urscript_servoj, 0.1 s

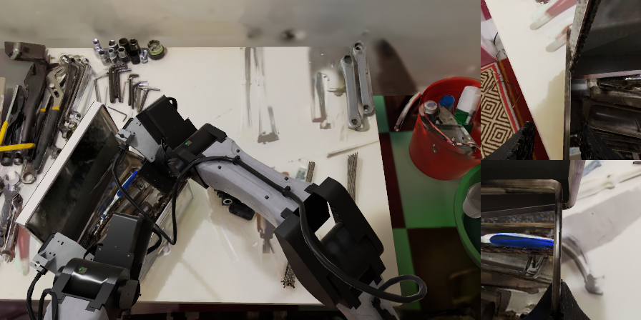R joints 44 132 107 -30 -11 -14, 393 202 64, 27 53 -81, 88 -47 -1, 2. L joints -13 56 33 -56 -38 -72, 178 296 86, 28 57 -77, 89 -46 -1, 33. Camera -6 11 855, 46 2 -89, 0 -100 -3
servoj([0.7744, 2.3022, 1.8664, -0.5191, -0.1903, -0.2470]) # right
rq_move(249) # right
servoj([-0.2202, 0.9709, 0.5673, -0.9827, -0.6621, -1.2608]) # left
rq_move(165) # left

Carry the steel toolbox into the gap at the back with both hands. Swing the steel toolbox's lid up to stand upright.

servoj([0.7741, 2.3063, 1.8656, -0.5143, -0.1873, -0.2487]) # right
rq_move(255) # right
servoj([-0.2189, 0.9826, 0.5337, -0.9358, -0.6281, -1.2439]) # left
rq_move(161) # left
